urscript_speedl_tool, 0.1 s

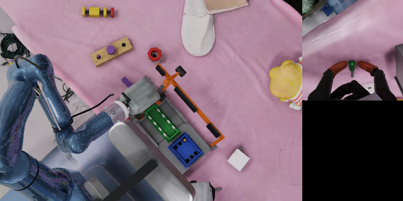R 158 1366 -91, 43 90 11, -27 0 96, 24, tips 28 104 114, 23 123 138, 4 69 73, -14 77 68, -33 79 67. L -4 1300 173, 17 97 -18, 75 -1 66, 51, tips -17 87 127, -3 131 151, 7 71 81, 25 77 72, 45 80 77. Camera 1374, 0 99 15, 100 0 0

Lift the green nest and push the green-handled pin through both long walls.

speedl(in_tool([0.000, 0.000, 0.000, 0.00, 0.00, 0.00]), a=5) # right
rq_move(181) # right
set_thumb([0.000, 0.000, 0.000]) # right
set_index([0.000, 0.000, 0.000]) # right
set_middle([0.000, 0.000, 0.000]) # right
set_ring([0.000, 0.000, 0.000]) # right
set_little([0.000, 0.000, 0.000]) # right
speedl(in_tool([-0.001, 0.002, 0.020, 0.00, 0.00, 0.00]), a=5) # left
rq_move(105) # left
set_thumb([0.000, 0.000, 0.000]) # left
set_index([0.000, 0.000, 0.000]) # left
set_middle([0.000, 0.000, 0.000]) # left
set_ring([0.000, 0.000, 0.000]) # left
set_little([0.000, 0.000, 0.000]) # left
